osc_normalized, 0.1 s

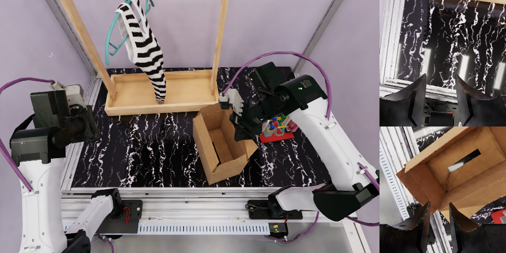R 184 -137 279, 2 57 -82, 95 -27 -16, 27. L 199 339 292, 68 13 -72, 19 -98 -1, 43. Camera -118 7 853, 51 2 -86, 0 -100 -2

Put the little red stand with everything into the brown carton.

[0.031, -0.031, -0.004, -0.040, 0.021, -0.103, 0.38, 0.000, 0.000, 0.000, 0.000, 0.000, 0.000, 0.00]
